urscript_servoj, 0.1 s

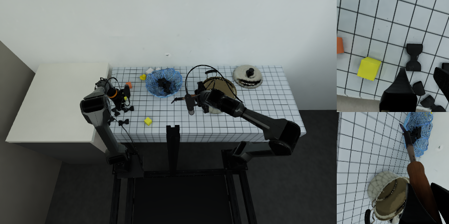R joints 51 75 -62 -27 53 -41, 256 -97 276, 57 16 -81, 78 21 59, 30. L joints 12 111 -67 -16 51 100, 347 327 63, 2 -22 -98, -98 -22 3, 50. Camera -197 43 1008, 46 1 -89, -3 -100 -2
servoj([0.8924, 1.3093, -1.0798, -0.4663, 0.9301, -0.7230]) # right
rq_move(179) # right
servoj([0.2105, 1.9350, -1.1663, -0.2875, 0.8940, 1.7385]) # left
rq_move(127) # left

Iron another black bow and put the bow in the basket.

rq_move(255) # right
servoj([0.2316, 1.9220, -1.1395, -0.2914, 0.8818, 1.7670]) # left
rq_move(124) # left
